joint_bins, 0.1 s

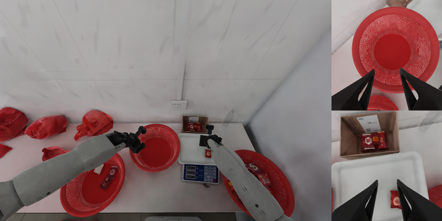R joints -3 -22 24 96 -66 -45 -54, 560 -203 145, 49 -10 -86, -19 -98 0, 46. L joints 30 60 -63 -103 52 41 4, 517 218 190, 35 -35 -87, -71 -71 0, 61. Torso joints -113. Base. Camera 159 61 912, 66 0 -75, 0 -100 0

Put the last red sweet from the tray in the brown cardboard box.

133 127 127 132 128 129 126 132 128 128 128 128 128 128 128 172 128 128 128 128
